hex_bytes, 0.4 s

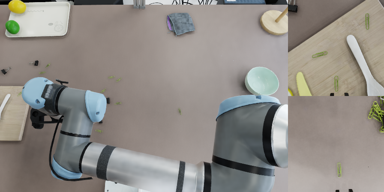R -252 732 155, 0 100 0, -15 0 99, 18. L -662 719 208, 0 100 0, 82 0 -58, 19. Camera 785, 1 94 34, 100 -1 0

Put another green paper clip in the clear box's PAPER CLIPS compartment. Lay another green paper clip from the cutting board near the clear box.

83D7ED8508017FE80FCC681C7F9849800800800CA5
